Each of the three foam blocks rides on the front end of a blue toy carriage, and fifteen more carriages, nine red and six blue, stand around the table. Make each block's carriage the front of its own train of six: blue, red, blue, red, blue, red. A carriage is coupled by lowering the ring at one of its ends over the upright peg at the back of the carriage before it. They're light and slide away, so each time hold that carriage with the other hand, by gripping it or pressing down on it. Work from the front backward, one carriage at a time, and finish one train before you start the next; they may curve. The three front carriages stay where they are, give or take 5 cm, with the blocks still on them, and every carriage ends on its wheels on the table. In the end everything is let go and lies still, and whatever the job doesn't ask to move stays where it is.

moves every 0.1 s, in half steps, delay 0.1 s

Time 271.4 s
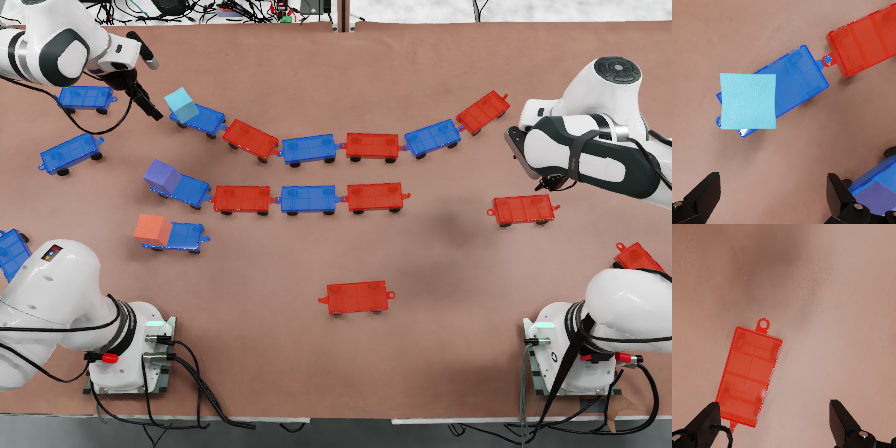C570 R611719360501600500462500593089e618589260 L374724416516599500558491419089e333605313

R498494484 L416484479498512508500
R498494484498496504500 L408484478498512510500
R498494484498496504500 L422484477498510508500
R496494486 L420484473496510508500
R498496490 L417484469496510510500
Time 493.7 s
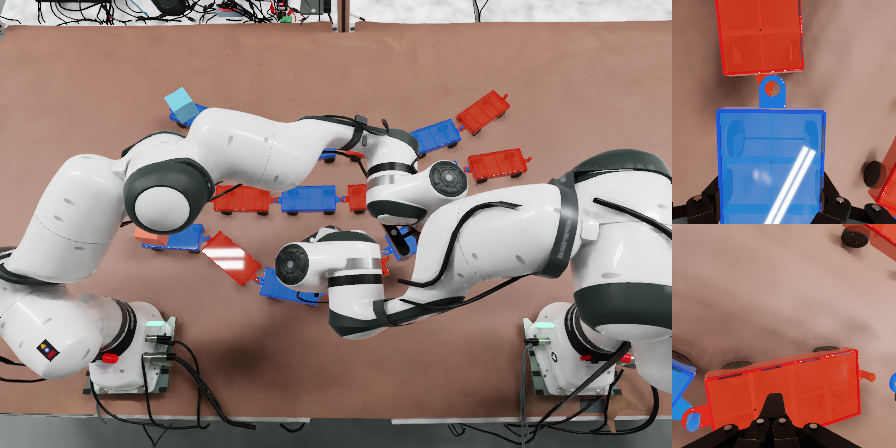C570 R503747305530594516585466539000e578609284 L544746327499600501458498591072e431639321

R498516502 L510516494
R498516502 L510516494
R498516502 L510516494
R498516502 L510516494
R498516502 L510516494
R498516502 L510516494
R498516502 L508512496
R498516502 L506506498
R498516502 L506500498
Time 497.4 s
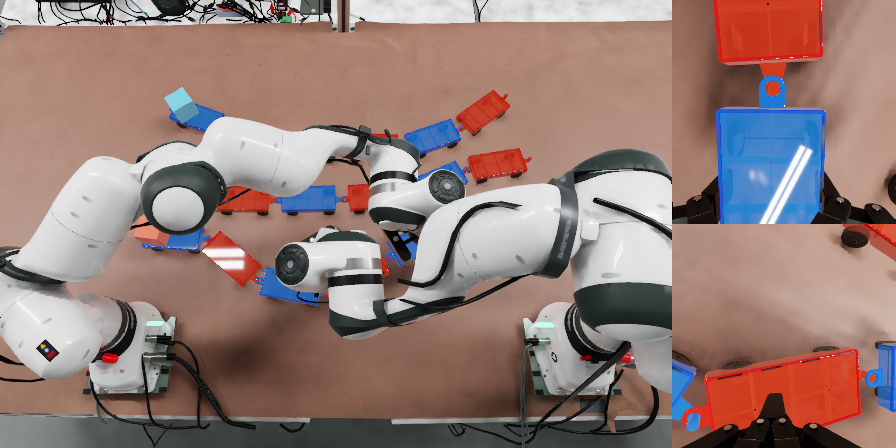C570 R503747305530594516585466539000e578609284 L546755326499600500457500590072e433646323

R498516502 L498506500e494512512
R498516502 L498506502e494512512
R498516502 L498506500
R498516502 L494508500
R498516502 L494508500
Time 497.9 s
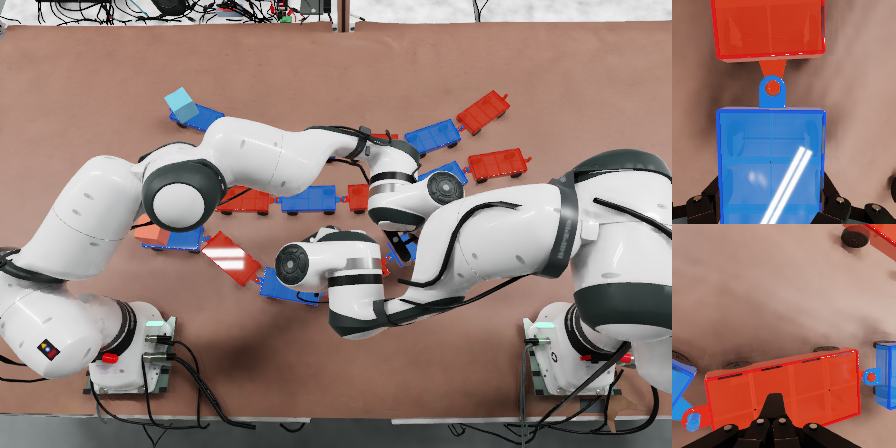C570 R503747305530594516585466539000e578609284 L546756326500600500456500590072e433647323

R498516502 L494506498
R498516502 L496504498
R498516502 L496502498
R498516502 L496500500
R498516502 L496500500
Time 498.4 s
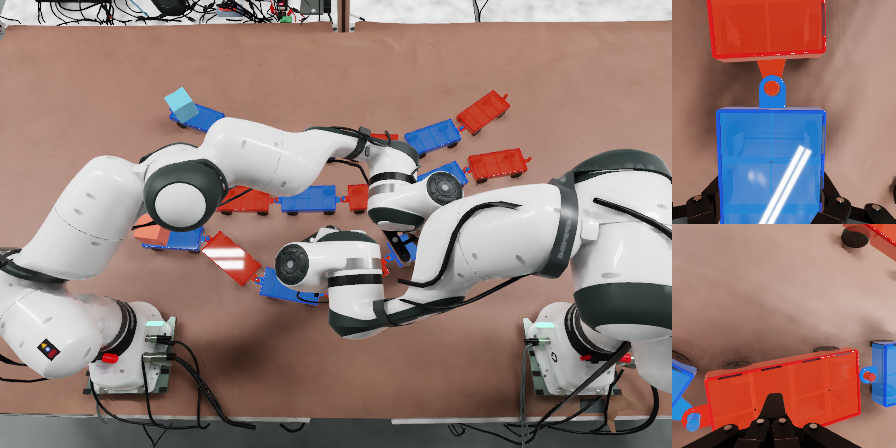C570 R503747305530594516585466539000e578609284 L546757326500600500456500590072e433648324

R498516502 L496500500
R498516502 L496500498
R498516502 L496500498
R498516502 L496500498
R498516502 L496500498
R498516502 L496498500
R498516502 L496498500
R498516502 L496498500
R498516502 L496500500
R498516502 L496500500
R498516502 L496500500500500500517
R498516502 L496500500500500500517
R498516502 L496500500500500500517
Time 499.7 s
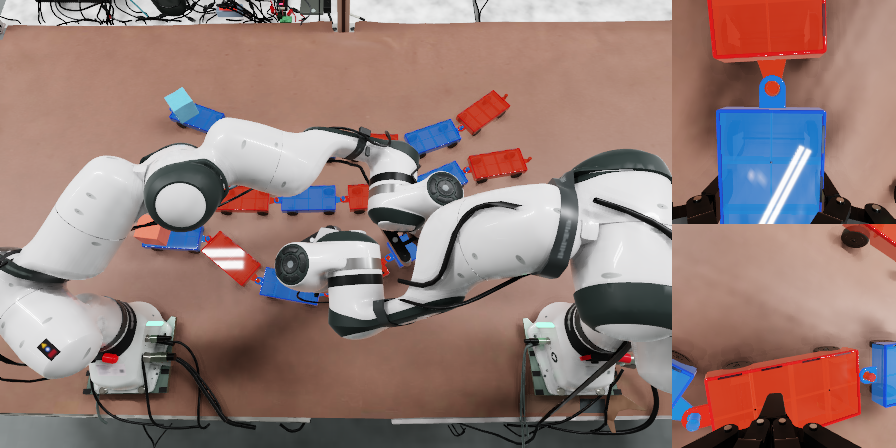C570 R503747305530594516585466539000e578609284 L546757326500600500456500590074e433648324

R498516502 L496500500500500500514
R498516502 L496500500
R498516502 L496500498
R498516502 L496500498
R498516502 L496500498
R498516502 L496500498
R498516502 L496500498
R498516502 L496500498
R498516502 L496486498
R498516502 L496472498
R498516502 L496444500
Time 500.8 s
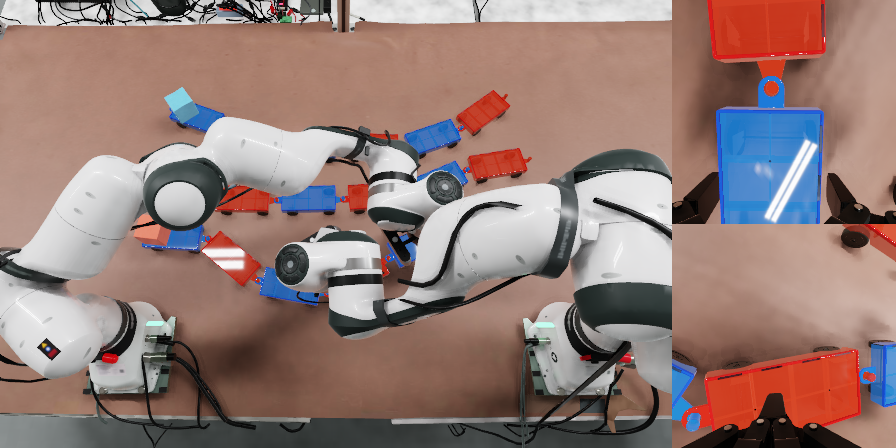C570 R503747305530594516585466539000e578609284 L546757326500600499456501590089e433648324

R498516502 L494418502
R498516502 L492428504
R498516502 L478422518502492504500
R498516502 L464424529500486506500
R498516502 L455422537496480506500
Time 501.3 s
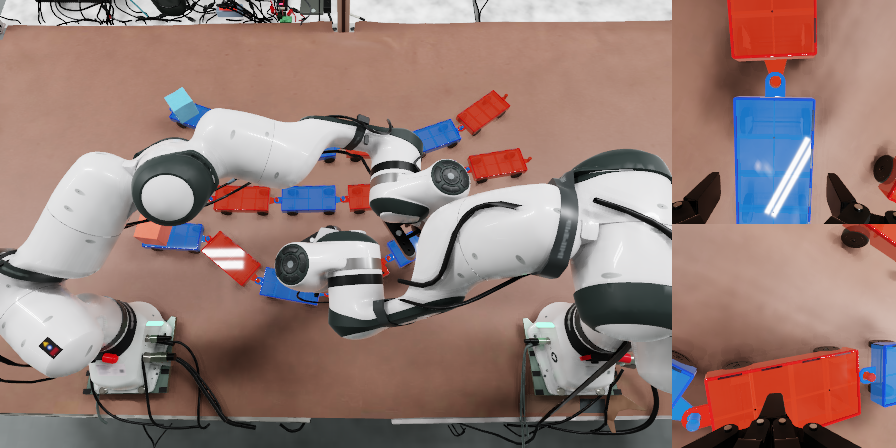C570 R503747305530594516585466539000e578609284 L547745328501600500454500589089e430643325

R498516502 L445432547492474506460
R498516502 L435444557490468506460
R498516502 L437458551490468506460
R498516502 L435472551488464506460
R498516502 L435478551488460506460
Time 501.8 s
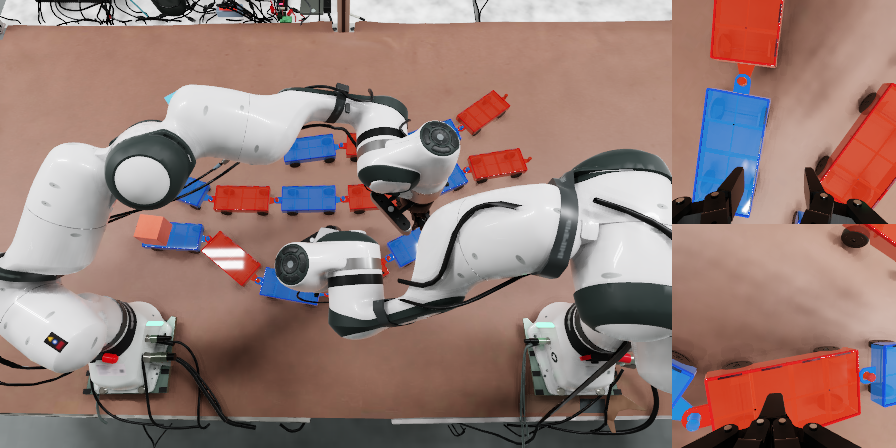C570 R503747305530594516585466539000e578609284 L539736340499600498440501580051e424637329

R498516502 L445482539488466504460
R498516502 L443484545488464504468
R498516502 L441484549488460502484
R498516502 L453484535490466502491
R494504500 L453486541488464500500
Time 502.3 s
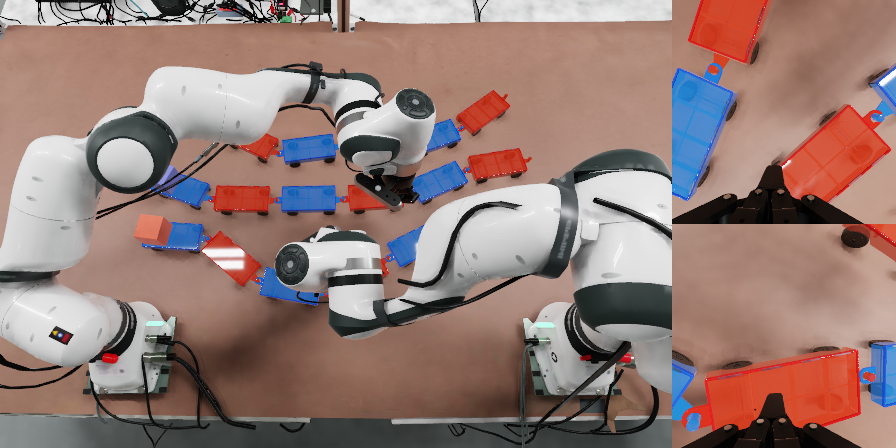C570 R503747305530594516585466539000e578609284 L529736352498600492423504563000e416635334

R490490498 L453486545488458500500
R494464500 L453486549488452498500
R500436502502496502500 L451486553488448496500
R530428511498490502500 L459488545488452496500
R560424521496482502500 L467488535490458496500
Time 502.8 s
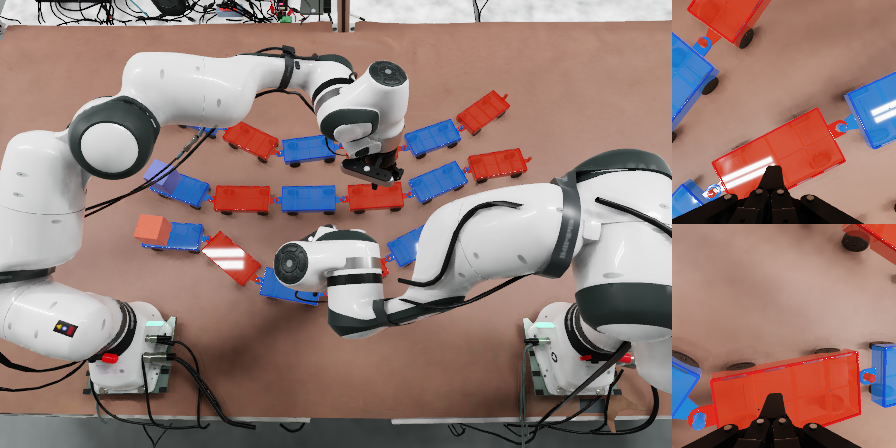C570 R502744305528595516586468540000e580608283 L519735363501599484407507537000e409633338

R590428528494478500500 L474488526492462496500
R584444521494482500500 L486488512494472496500
R590456518494480502540 L488488510494472496500
R594464518494476504540 L488488510494470496500
R602470522492474504540 L486488514494466496500
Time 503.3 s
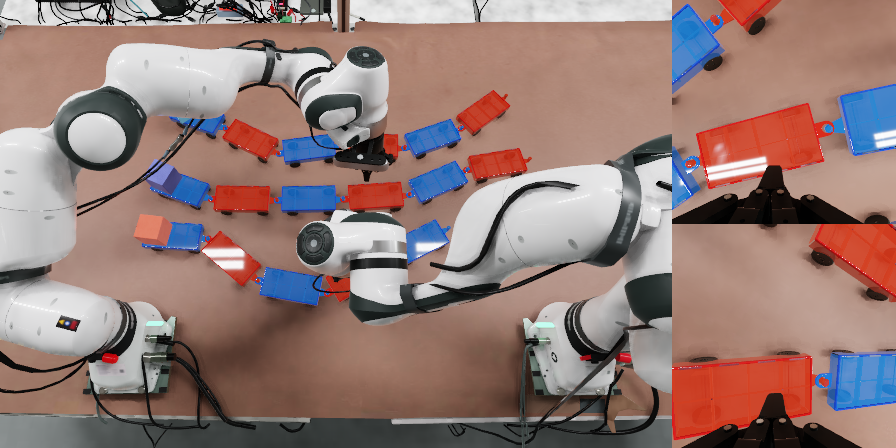C570 R514737311526595515581470550014e590600284 L516735367506598480402509518000e404632341

R584472517494478502540 L486490514496472496500
R588472520494478502540 L486490512496472496500
R590474522494476504540 L488490510496470496500
R598476526492474504536 L488488508494466494500
R582478519494478504523 L490488508496472496500
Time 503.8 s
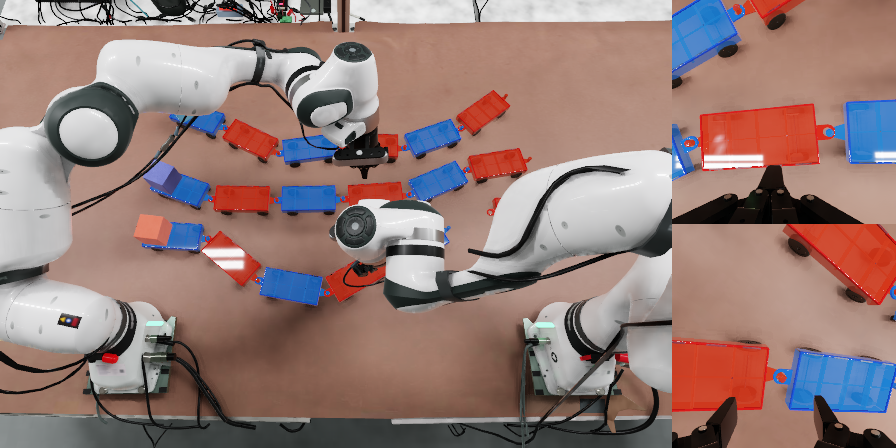C570 R526736315523596514575473561073e600595283 L515735369510597478401511502000e401631341

R586476519494478502510 L490488506496472496500
R588476518494476502500 L494488504496468496500
R596478522492474502500 L496488502496466494500
R580480519494480504500 L494490502498472496500
R582480519494478504500 L494490500498472496500
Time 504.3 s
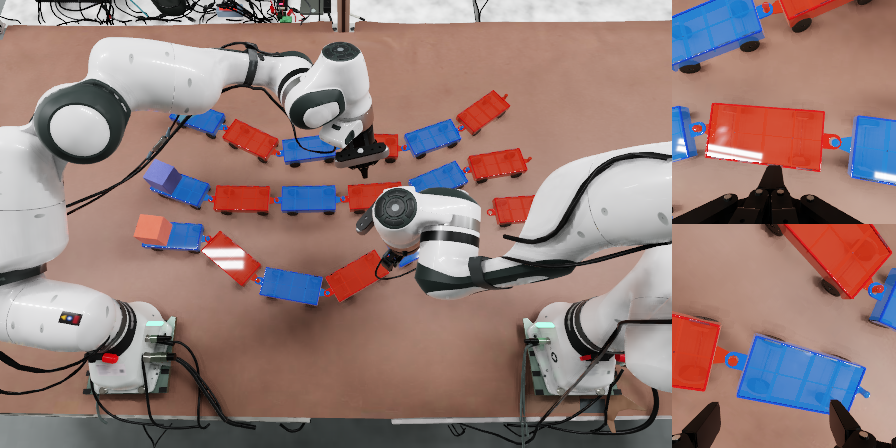C570 R541736321521597512566477571089e609591282 L515735369516596477402513485000e398629342

R586480519494476502500 L496490498496468494500
R596480522492474502500 L500488496496464494500
R578480517494480502500 L496488498498472496500
R580478519494478502500 L498488496498470496500
R582478521494476502500 L502488492498468494500
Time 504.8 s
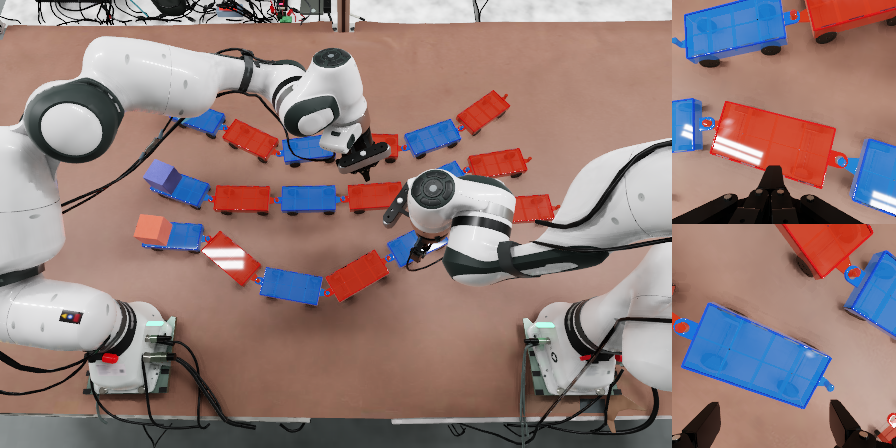C570 R556736326520598509556481580089e618589281 L516735366523595478406515468000e397627341

R592480524494472502500 L506488488498464494500
R576482519496478502500 L500490494498470496500
R580482519496478502500 L500490492500470496500
R582482521496476502500 L504488490500466494500
R592482526496472500500 L510488486500464494500
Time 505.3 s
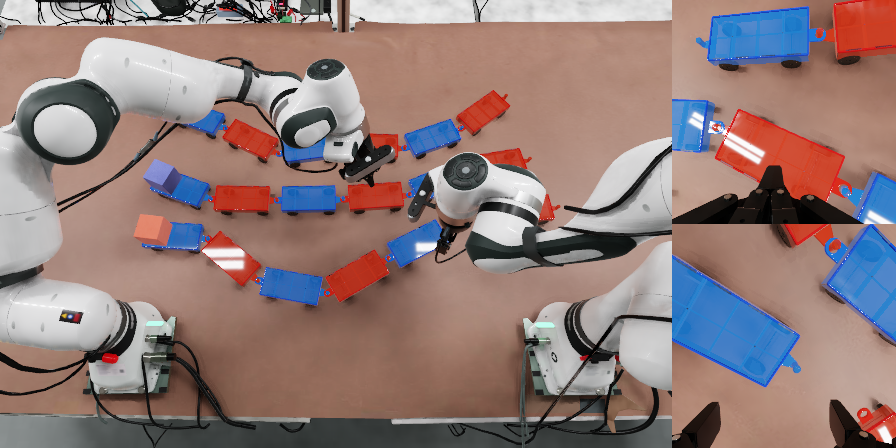C570 R568736331519598506547485587089e625588279 L519735362529593479413517454000e396624339

R574482521496478502500 L504488490500470496500
R578482519496476502500 L508488488500470496500
R580482521496474500500 L514488486502466496500
R590482524496472500500 L520488482502462496500
R574482517496478500500 L514488488502470496500
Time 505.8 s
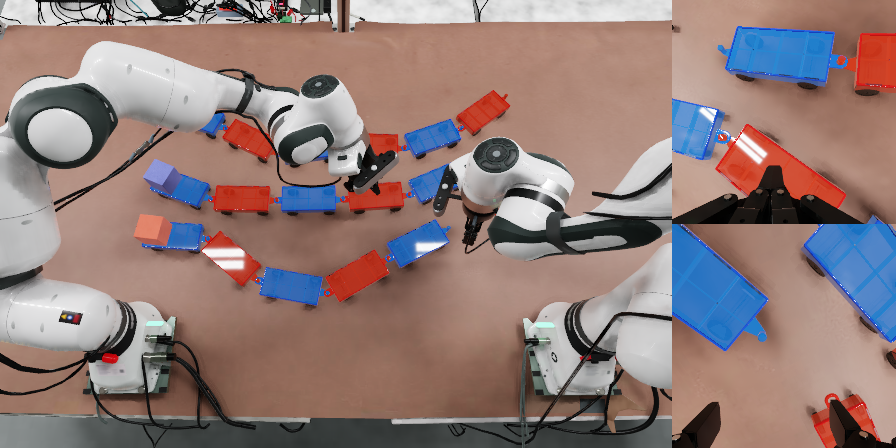C570 R584736337519598504534490594089e632587278 L523735355536592483424518437000e397621337

R576482517496478500500 L516486486504468496500
R580484519496474500500 L518484486504466496500
R590484522494472498500 L522484482504462494500e531460445
R574484515496478498500e541500465 L516484490504470496500
R574484517496478498500e537502465 L518482488506468496500
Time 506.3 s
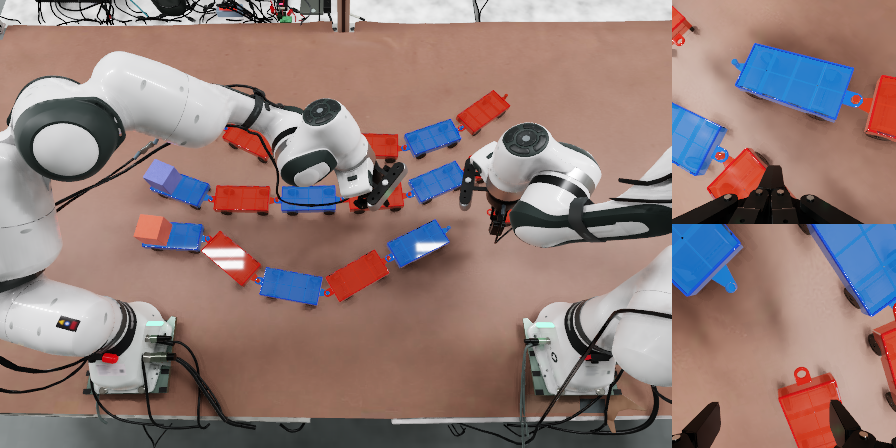C570 R596736342520598502523493597089e637587277 L527735347541590487435518426000e402618332

R578486519496474496500 L520482488506466494500
R588486522496472496500 L526482482508462494500
R572486515496478498500 L520480490508470496500
R574490515496478498500 L524478488508470494500
R578492517496474496500 L528472488508466492500
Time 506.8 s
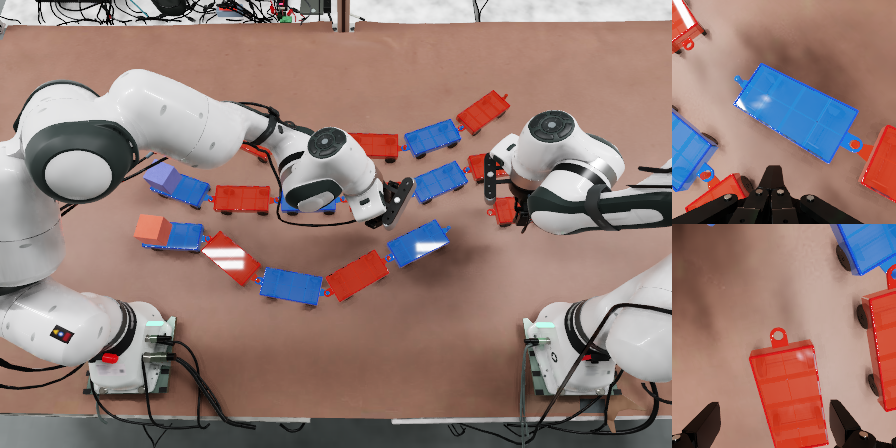C570 R611736347522598501510497599089e640587276 L533736337544589493450519416000e410615323

R586496521494472496500 L532474481508462492500
R568496515496478498500 L524472492510470494500
R550512511498484498500 L532468481510468492500
R534524507500486498500 L534462483510466490500
R526536504500488498500 L536462483510466488500
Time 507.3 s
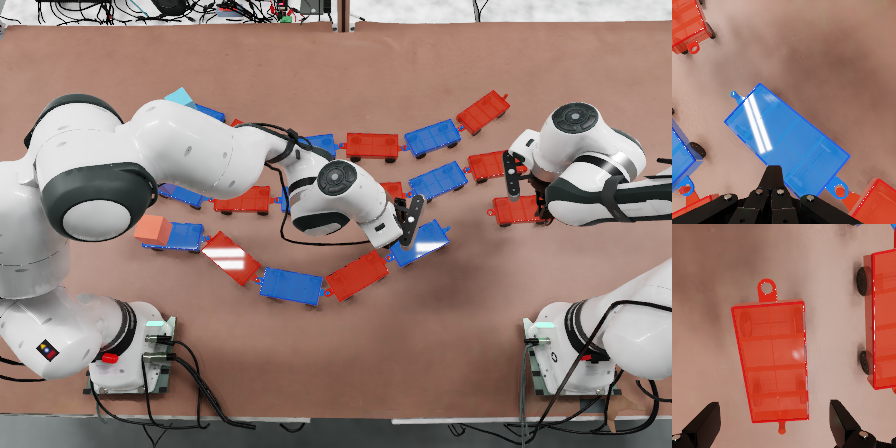C570 R622737351523597500500500600089e641587277 L538738329546589501465520409000e418613313

R522534502498490496500 L530460489510474490500
R518534502498492496500 L526470500508480490500
R514530502498492496500 L520478514508482490500
R512524504500492498500 L518484524508484490500
R512520506500494498500 L518486526508486490500
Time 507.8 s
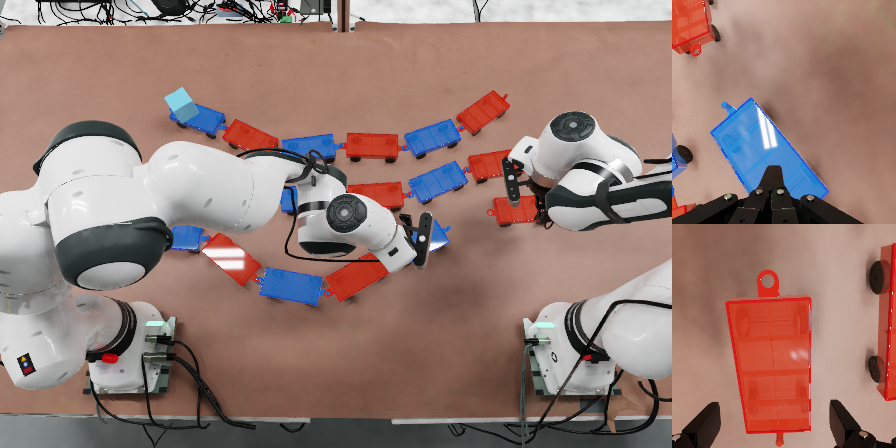C570 R624743351523597501497500600089e637588282 L542739322546588509477522405000e425612300

R510512506 L518488524506490490500
R510504506 L518490524506494490500
R510500506 L518492528504496492500
R510496508 L519492532504496492500
R508496508 L521490532506496490500
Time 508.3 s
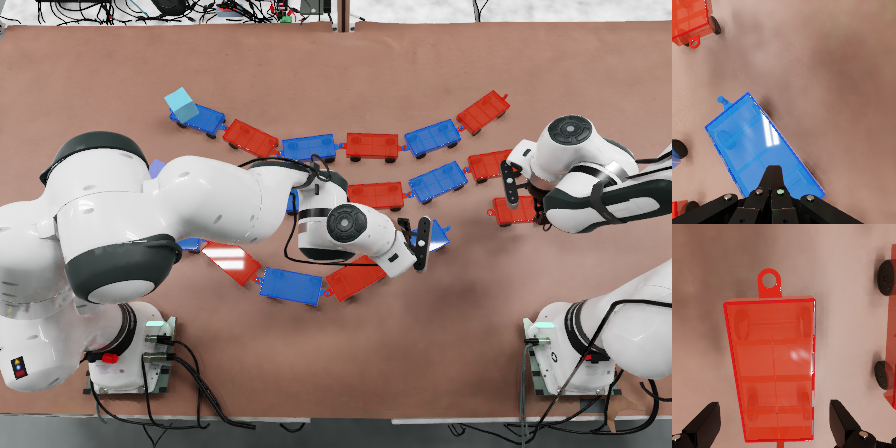C570 R624745350523597500496501600089e635588285 L542742321546588511480523405000e427614296

R508496508 L523482534506496490500
R508496508 L523478532506496490500
R508496508 L525472530506496490500
R508496508 L525470530506496490500
R508496506 L525468530506496490500
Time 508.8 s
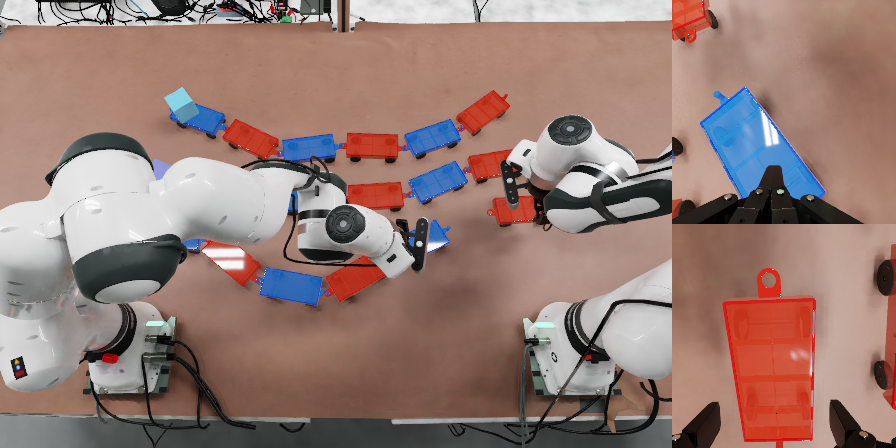C570 R625745351523597501496500600089e635588285 L541744321546588511480522405000e428615297

R506498504 L525470530506496490500
R504498502 L525470530506496490500
L525470530506496492500
L525470530506496492500
L525470530506496492500
L525470530506496492500
L525470530506496492500
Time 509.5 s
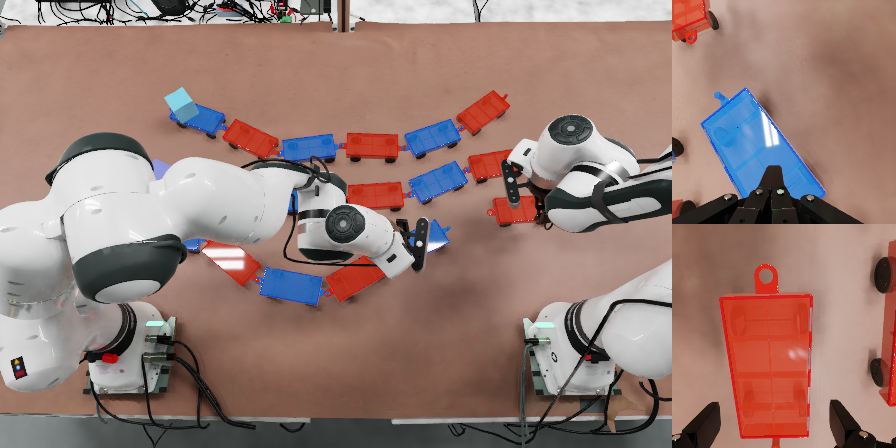C570 R625745351523597501495500600089e635588285 L541744321547588511480523405000e428615296

L520474524504496492500
L514482514502498494500
L506490506
L502496504
L500496504
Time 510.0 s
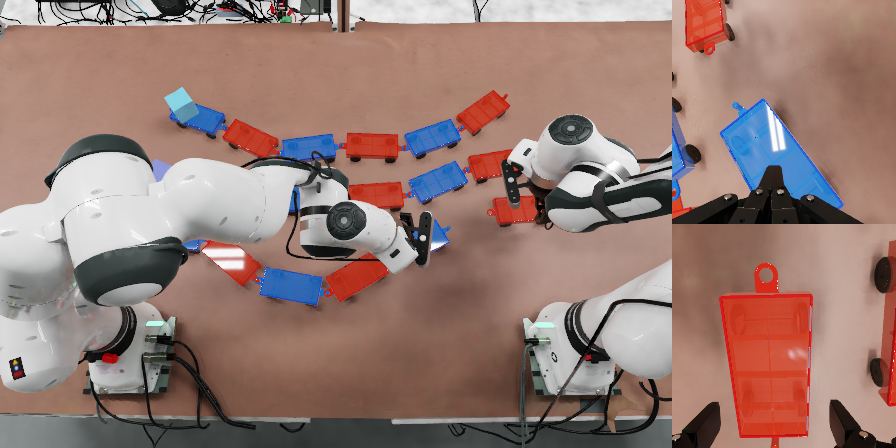C570 R625745351524597501495500600089e635588285 L544741324549586514482525405000e428615296

L500496504
L500496504
L500496504
L500496504
L500498504
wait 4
R506510496 L500508500
R510518492 L500516500
R510526490 L500524500
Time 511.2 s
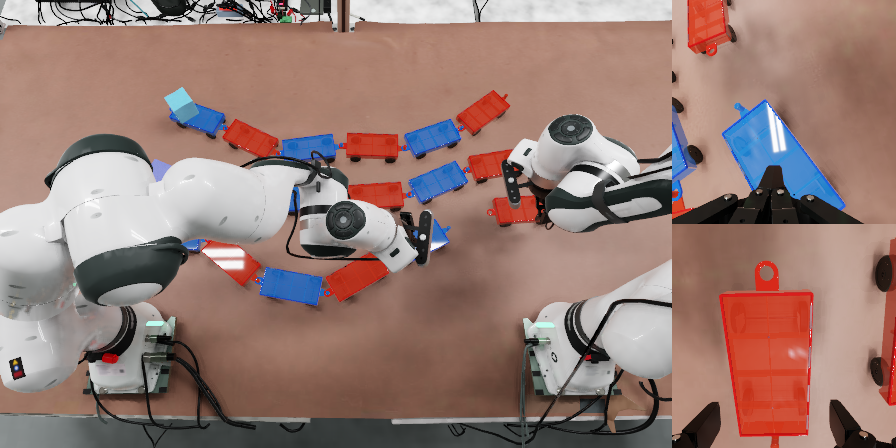C570 R626745351524597501494500600089e635588286 L544741325550586514483525405000e429615296

R504532490 L500530500
R498536490 L500532498
R496536492 L502530498
R496540492 L504528496
R496542494 L506524496
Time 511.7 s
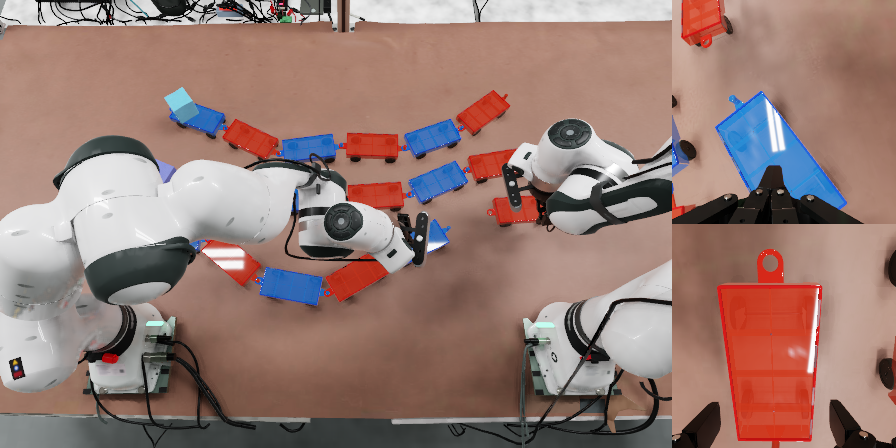C570 R627748351524597501493501600089e633589289 L543745325550586513483525405000e430617296

R496546496 L508522496
R496550498 L510520498
R496542500 L510518498
R496536502 L508518498
R496524504 L506518498
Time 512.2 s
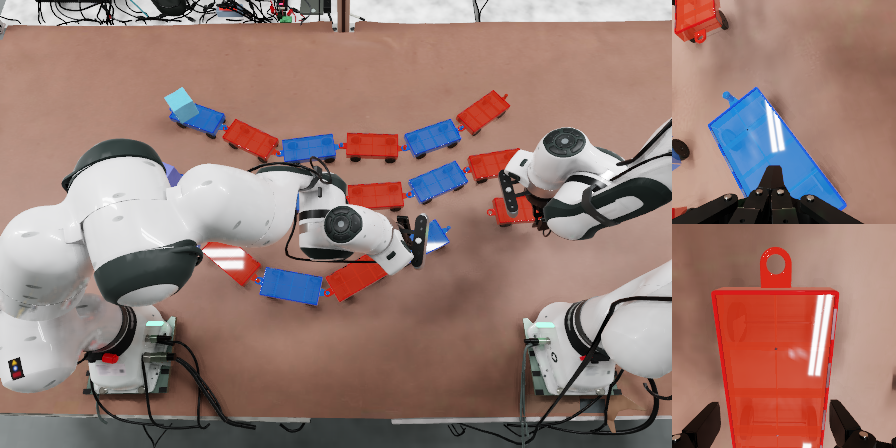C570 R627755350524597500492502600089e628591295 L544747325550586513482525405000e432619296

R494516504502506500500 L504520498
R494510502502506500500 L504520498
R492508502504506502500 L504520498
R492508500504506502460 L504520498
R492508500502506502460 L504520498
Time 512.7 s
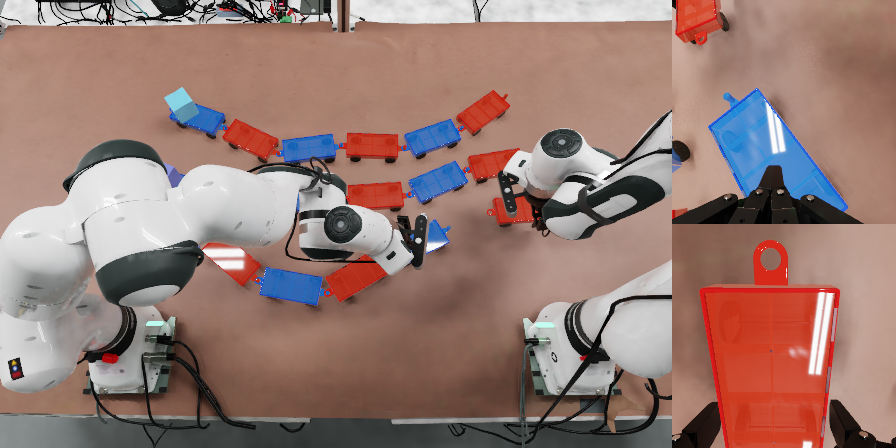C570 R628756350525597500492502600088e626592298 L544747325550585514483525405000e432619296

R492508498502506502460 L502520498
R500500500500500500460 L500500500500500500500
R500500500500500500460 L500500500
R500500500500500500460
hold
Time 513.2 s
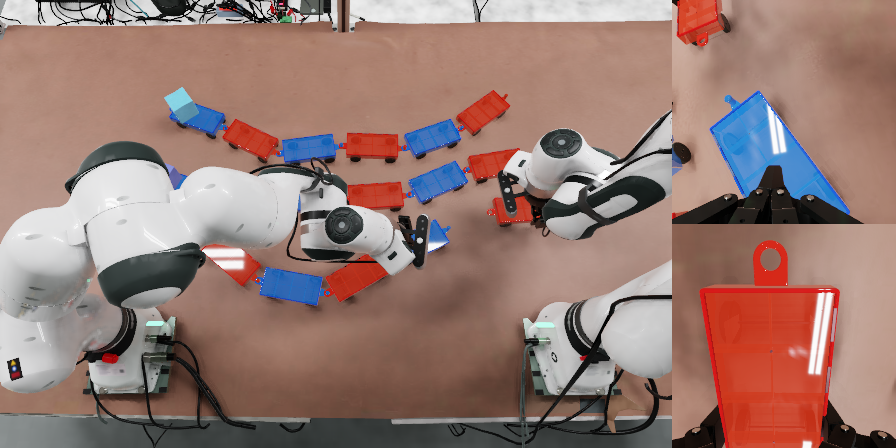C570 R628756350525597501492501600072e626591297 L545747325551585514483526405000e432619296

R500488500 L498504500
R500474500 L498506500
R498446500 L498510500
R494420498 L498514500
R478400494 L498516500
R464390489502498508490 L498518500
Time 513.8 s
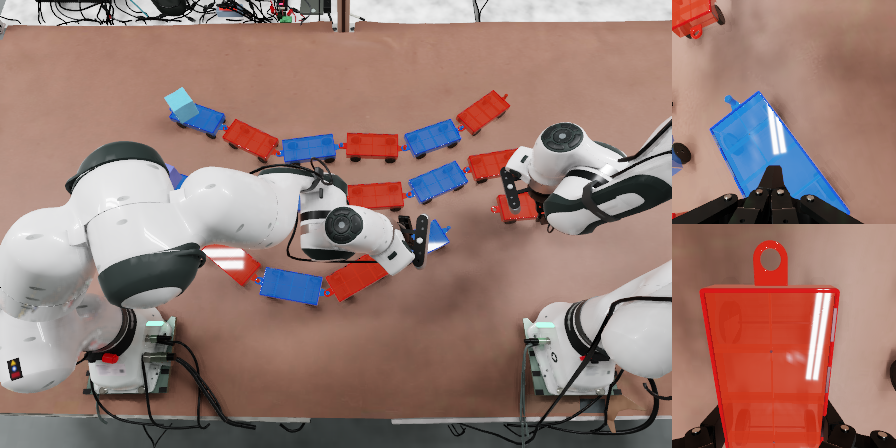C570 R630750352528596500491503600072e630590292 L545747325551585514483526405000e432619296

R452392481502498510490 L498520500
R427410469500494510490 L498520500
R409428460498490510490 L496520500
R401444456498488508490 L496520498
R395468456496486508490 L496520498
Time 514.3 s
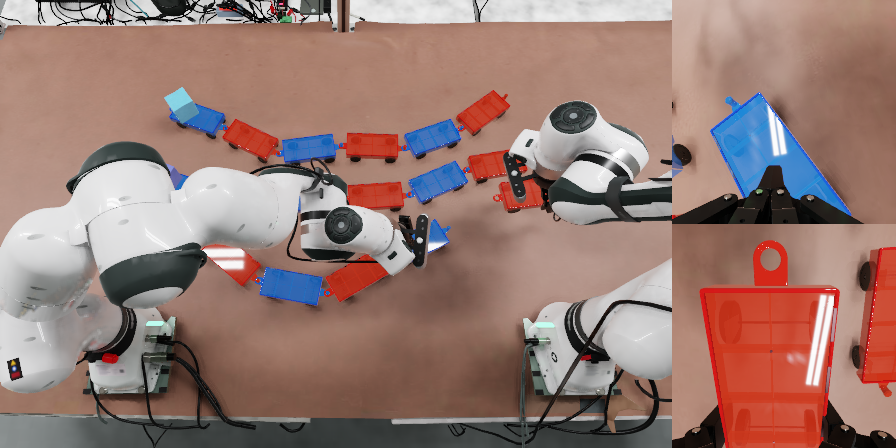C570 R623733353528596503487500599072e642587275 L545747325551585514483526405000e433620296

R391486458496486506490 L496520498
R393500460496486506490 L496520498
R399522464496488504490 L496520498
R407540468496490502490 L494520498
R416552473498494502490 L494520498
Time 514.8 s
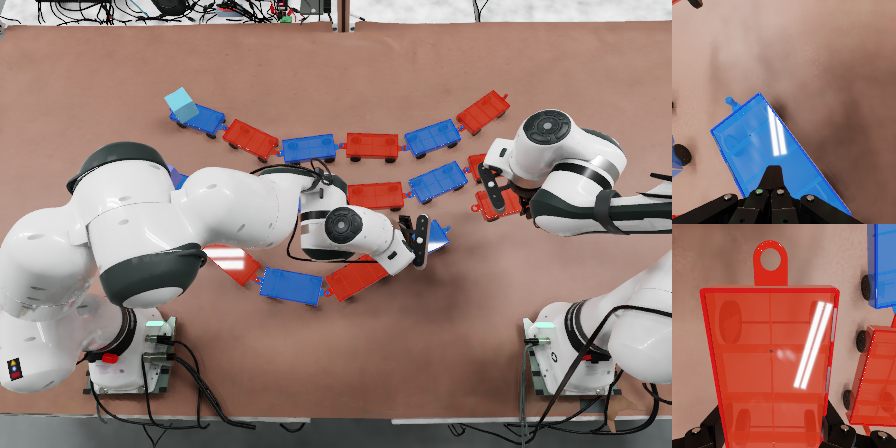C570 R605731347525597506474501596072e642587274 L545747325551585514483526405000e433620296

R434550481 L494520498
R452554489 L494520498
R464552495 L494520498
R470550497498506502490 L494520498
R474546494498506502490 L494520498
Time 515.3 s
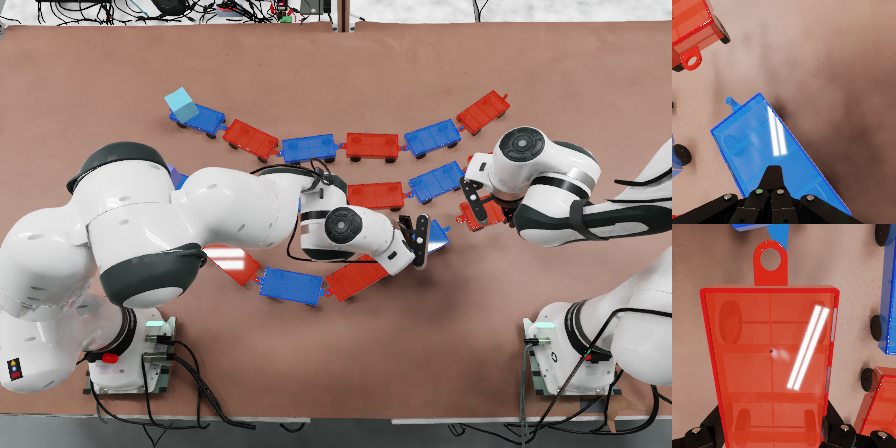C570 R600739345525597507470501595072e634587280 L545747325551585514483526405000e433620296

R474540494498506502490 L494520498
R476530494500506502490 L494520498
R476526494500506502490 L494520498
R478526494500508502490 L494520498
R478528494502508502490 L494520498
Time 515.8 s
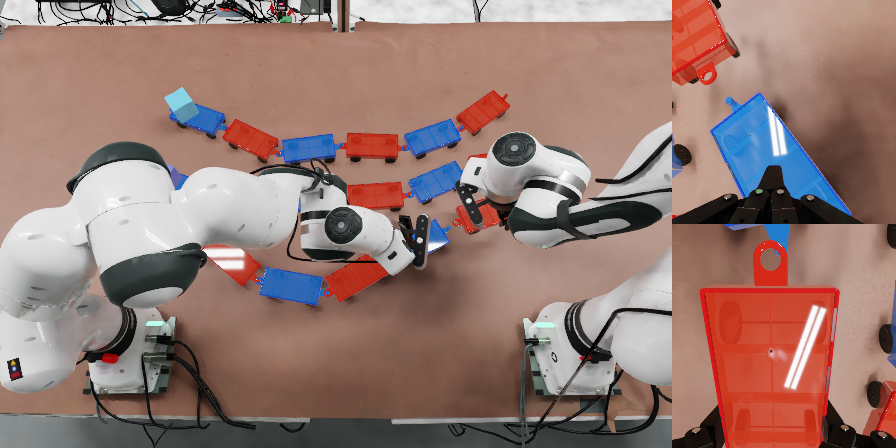C570 R599743345525597506470502595072e628588285 L545747325551585514483526405000e433620296

R478530494502506504490 L494520498
R480526494502506502490 L494520498
R482522494 L494520498
R482516494 L494520498
R482512496 L494520498
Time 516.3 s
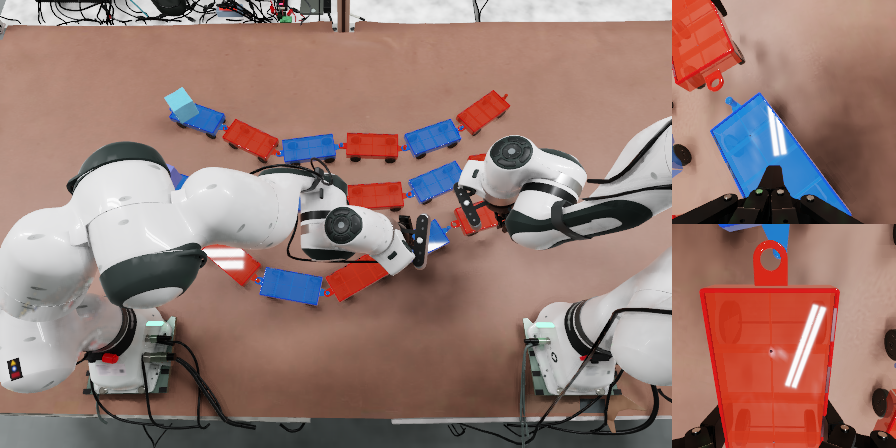C570 R599746345525597505470502596072e626589287 L545747325551585514483526405000e433620296

R480508496 L494520498
R480508496 L494520498
R480508496 L494520498
R482508496 L494520498
R482510494 L494520498
R482510494 L494520498
R482510494 L494520498
R482510494 L494520498
R482510494 L494520498
R484508494 L494520498
R490506496 L494520498
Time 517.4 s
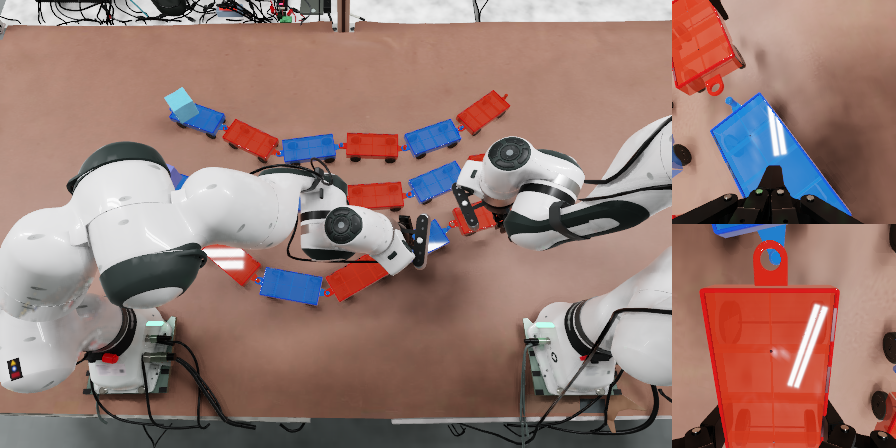C570 R597746345525597506472501596072e625589287 L545747325552585514483526405000e433620296

R494504500 L494520498
L494520498
L494520498
L494520498
L494520498
L494520498
R502506502 L494520498
R504512504 L494520498
R506516502 L494520498
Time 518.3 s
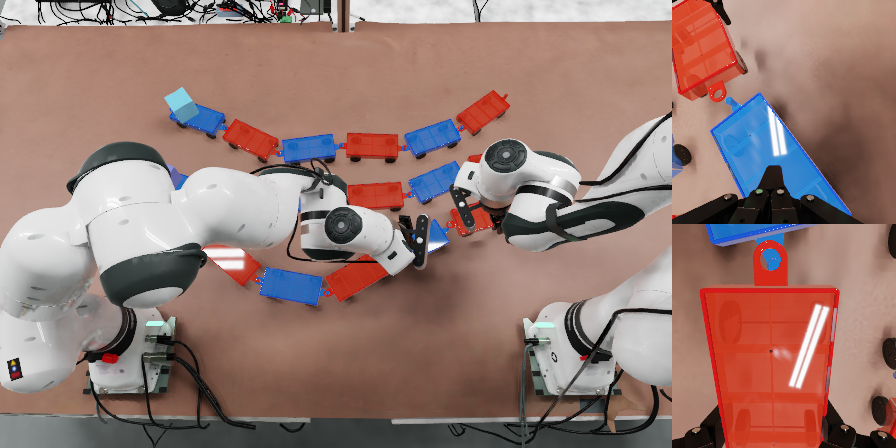C570 R596747345524597506472501596072e623589288 L545747325552585514483526405000e433620296

R506518504 L494520498
R506516504 L494520498
R506512506 L494520498
R508510506 L494520498
R508508506 L494520498
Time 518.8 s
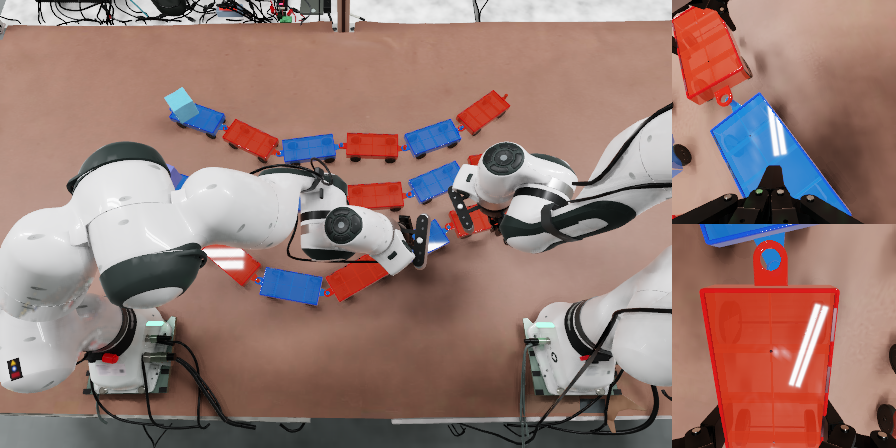C570 R596750344524597505473501596072e621590290 L545747325552585514483526405000e433620296

R508508506 L494520498
R508506506 L494520498
R508506506 L494520498
R508506506 L494520498
R508504506 L494520498
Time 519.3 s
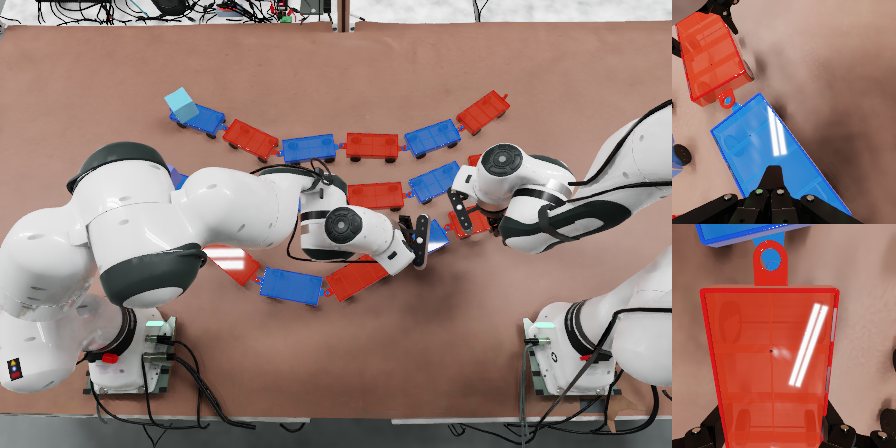C570 R596752344524597505473502596072e619591291 L545747325552585514483526405000e433620296

R508504506 L494520498
R508504506 L494520498
R508504506 L494520498
R508504506 L494520498
R508504506 L494520498
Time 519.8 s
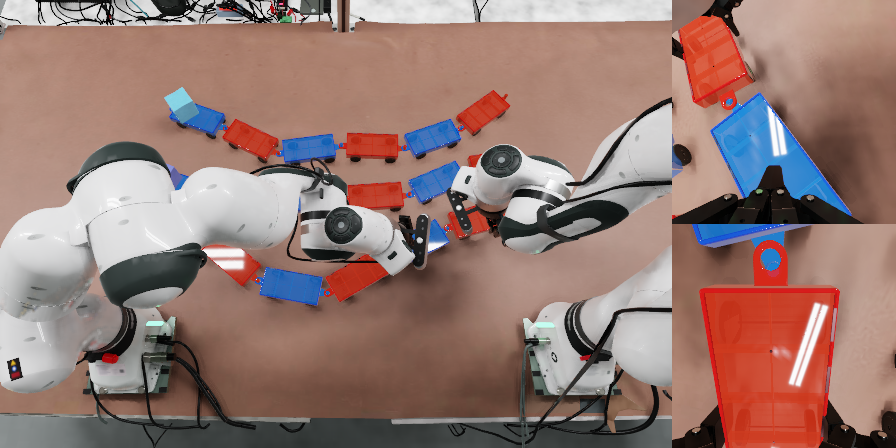C570 R596752344524597505473502596072e619591292 L545747325552585514483526405000e433620296

R508504506 L494520498
R510504506 L494520498
R510506506 L494520498
R510508506 L494520498
R510508506 L494520498
R510510506 L494520498
R510510506 L494520498
R510512506 L494520498
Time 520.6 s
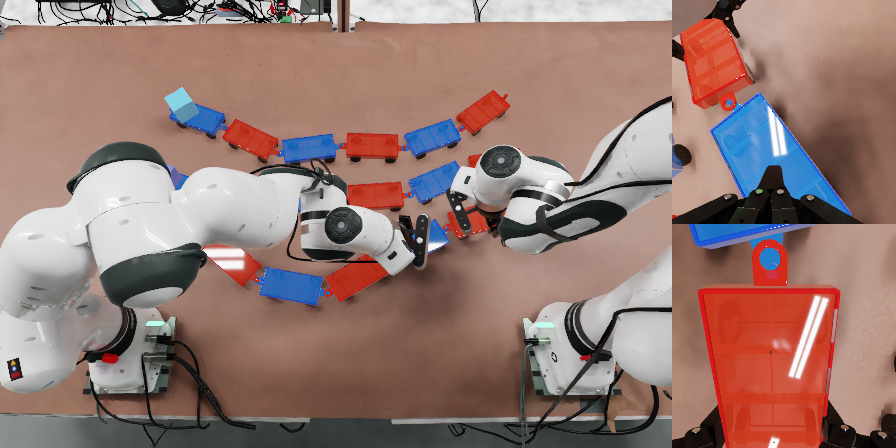C570 R596753344524597506473501596072e618591293 L545747325552585514483526405000e433620296

R510512504 L494520498
R512514504 L494520498
R512512504 L494520498
R512508504 L494520498
R512506504 L494520498
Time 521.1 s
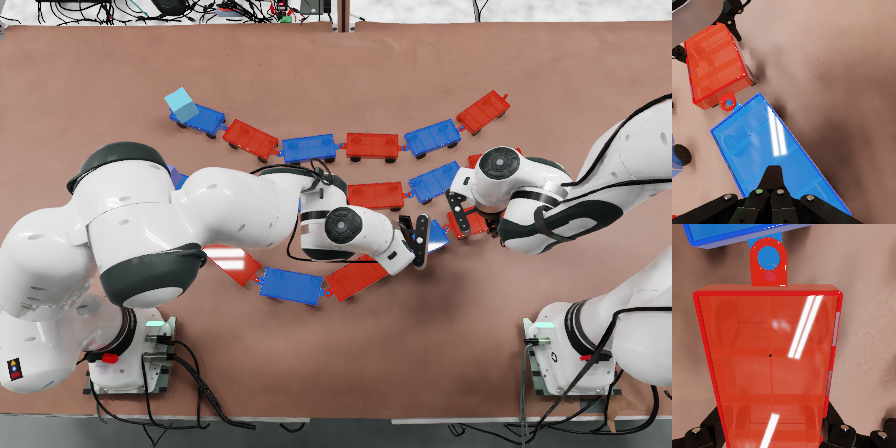C570 R596754345524597506473501596072e617592294 L545747325552585514483526405000e433620296

R512504504 L494520498
R512504504 L494520498
R512504504 L494520498
R512504504 L494520498
R512504504 L494520498
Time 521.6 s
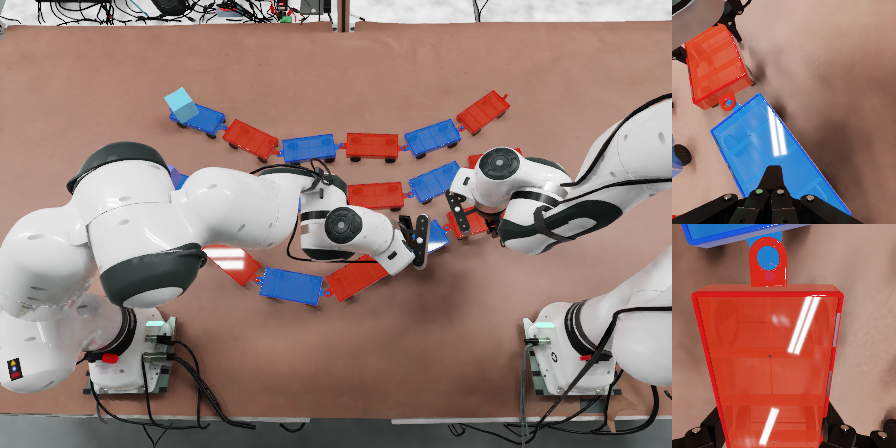C570 R596755345524597506472501596072e616592294 L545747325552585514483526405000e433620296

R512504504 L494520498
R510502502 L494520498
R506500502 L494520498
L494520498
L494520498
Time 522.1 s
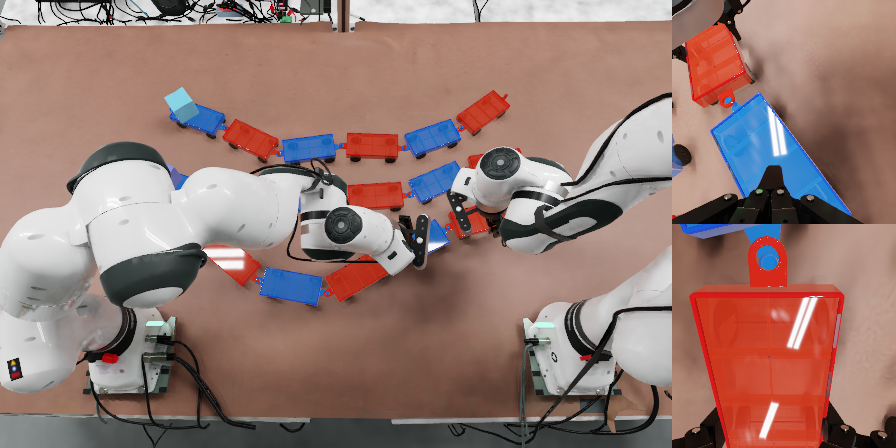C570 R597755345525597506473501596072e616592294 L545747325552585514483526405000e433620296

L494520498
L494520498
R502502500 L494520498
R502502500 L494520498
R502502500 L494520498
L494520498
R502504500500500498490 L494520498
L494520498
R502504500 L494520498
R502504500 L494520498
R502504500 L494520498
R502506500500500496490 L494520498
R502506500 L494520498
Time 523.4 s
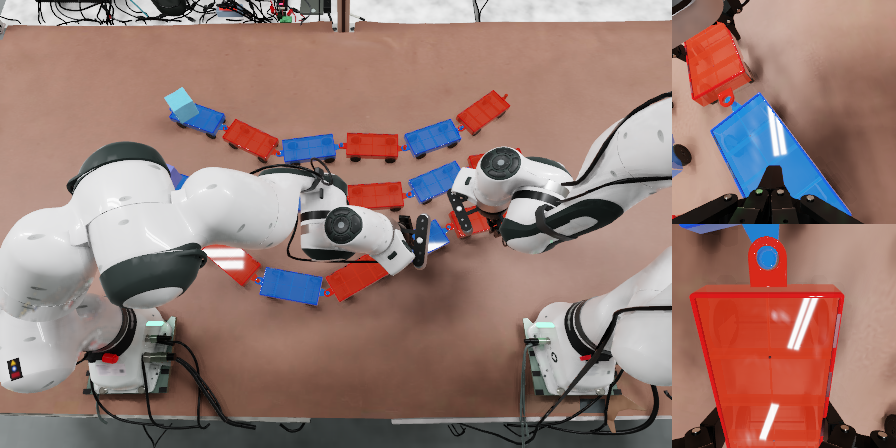C570 R597755345525597506473501596072e616592294 L545747325552585514483526405000e433620296

R502506500 L494520498
R502506500 L494520498
R502506500 L494520498
R502508500500500494490 L494520498
R502508500 L494520498
R500508498 L494520498
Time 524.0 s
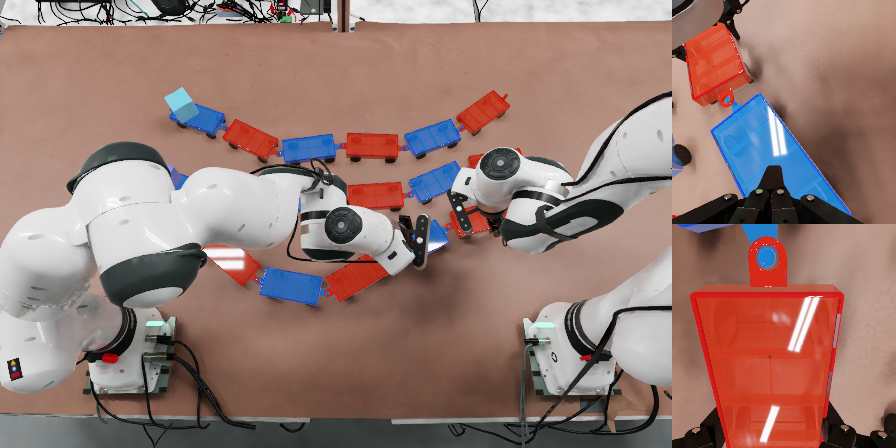C570 R597755346525597507473501596072e616592295 L545747325552585514483526405000e433620296

R500508498 L494520498
R500508498 L494520498
R500508498 L494520498
R500508498 L494520498
R500506498 L494520498
R500506498 L494520498
R500506498 L494520498
R500506498 L494520498
R500506498 L494520498
R500506498 L494520498
R500506498 L494520498
R500506498 L494520498
R500506498500500494490 L494520498
R502506498500500492490 L494520498
R502508498500500492490 L494520498
R502508498500500492490 L494520498
R502506498500500492490 L494520498
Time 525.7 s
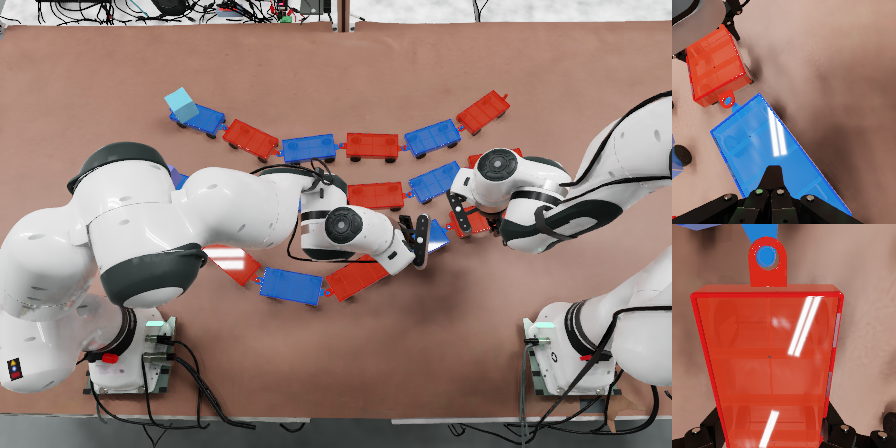C570 R598755346527596507473501596072e615592295 L545747325552584514483526405000e433620296

R500506496500500492490 L492520498
R500506496500500492490 L492520498
R500506496500500492490 L492520498
R500506496500500492490 L492520498
R500506496500500492490 L492520498
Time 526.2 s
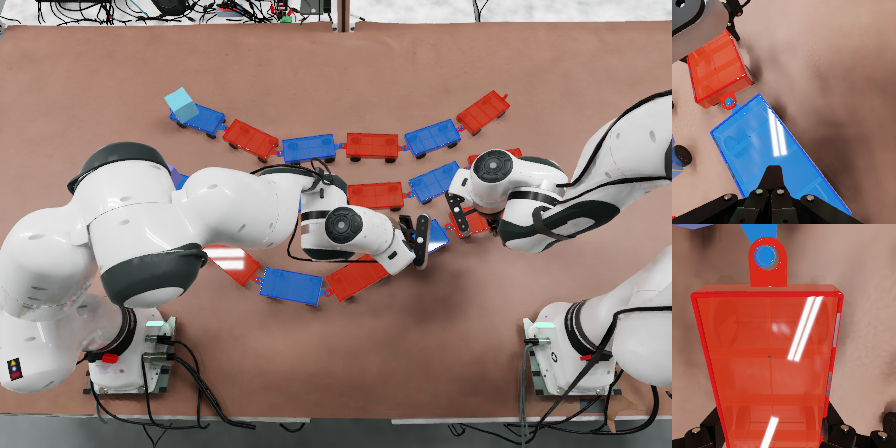C570 R598755346529595508473501596072e615593295 L545747325552584514483526405000e433620296

R500506496500500492490 L492520498
R500506496502500492490 L492520498
R500506496502500492490 L492520498
R500506496500500492490 L492520498
R500504494500500492490 L492520498
